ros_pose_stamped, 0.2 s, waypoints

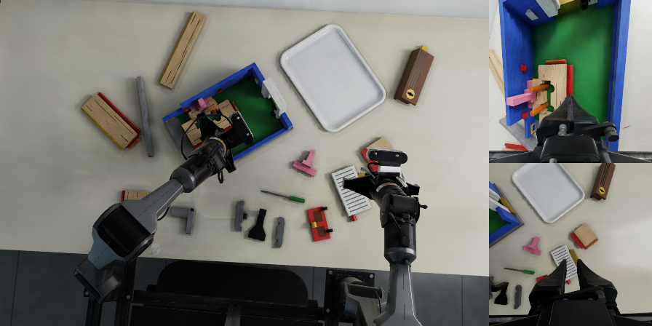R 280 -318 155, 40 -1 -92, -2 -100 0, 20. L 374 54 49, 42 -3 -91, -77 -53 -34, 0. Camera 127 -26 1315, 14 1 -99, 7 -100 0
right_pose: {position: {x: 0.2804, y: -0.3184, z: 0.1555}, orientation: {x: 0.979, y: -0.011, z: 0.203, w: 0.000}}
right_gripper: {position: 0.0202}
left_pose: {position: {x: 0.3735, y: 0.0540, z: 0.0487}, orientation: {x: -0.854, y: 0.474, z: -0.195, w: 0.089}}
left_gripper: {position: 0.0000}

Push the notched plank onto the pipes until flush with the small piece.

right_pose: {position: {x: 0.2813, y: -0.3178, z: 0.1564}, orientation: {x: 0.979, y: -0.011, z: 0.202, w: 0.000}}
right_gripper: {position: 0.0200}
left_pose: {position: {x: 0.3735, y: 0.0540, z: 0.0427}, orientation: {x: -0.853, y: 0.477, z: -0.194, w: 0.089}}
